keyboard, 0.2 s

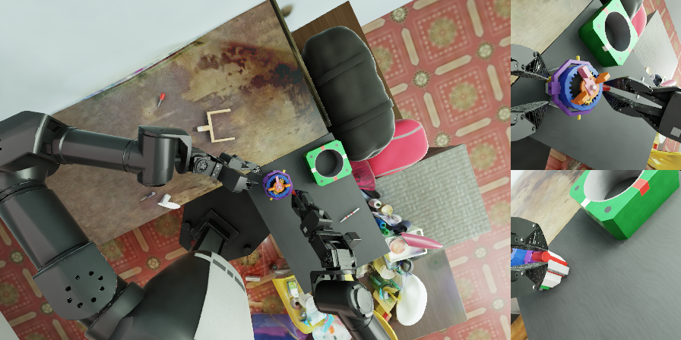R 143 732 -163, -28 82 49, -40 36 -84, 14. L 8 710 -104, 65 69 -30, -42 0 -91, 29. Camera 819, 0 99 -11, 100 0 0

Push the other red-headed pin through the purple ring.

R> x14 L> a1 r1 x1
